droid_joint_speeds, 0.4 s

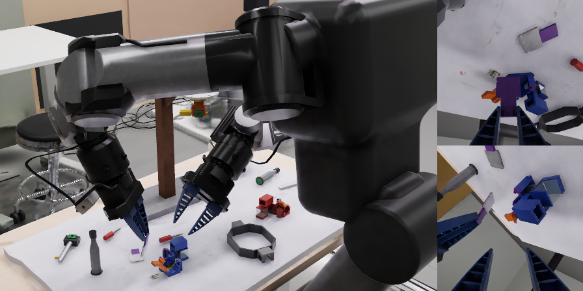R joints -34 -21 46 -79 -84 50 -32, 284 142 102, -8 84 -53, -59 -47 -66, 38. L joints -72 58 -90 -75 115 64 36, 329 219 94, -28 -23 -93, 55 -84 4, 17. Camera -554 884 768, 65 -65 -40, -71 -70 0

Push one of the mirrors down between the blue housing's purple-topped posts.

[0.00, 0.00, 0.00, 0.00, 0.00, 0.00, 0.00, 0.62, 0.01, -0.16, 0.05, 0.28, 0.15, 0.22, 0.11, 1.00]
